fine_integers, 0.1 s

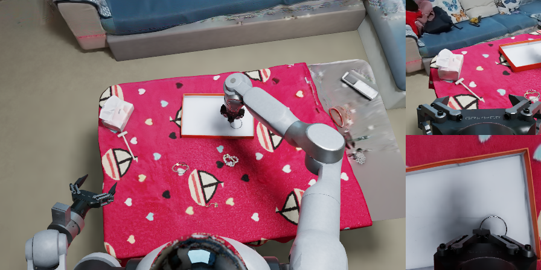R 576 -111 27, 0 0 -100, -21 -98 0, 1. L 300 337 220, 77 -22 -59, -27 -96 1, 102. Camera 58 -13 1292, 34 1 -94, -1 -100 -2
57617,-11073,2714,-31208,3305,-9,78,29981,33697,22002,26710,-3584,13453,10180

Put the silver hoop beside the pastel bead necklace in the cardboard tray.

57540,-10989,2032,-31210,3243,51,0,29980,33698,22002,26710,-3584,13453,10180
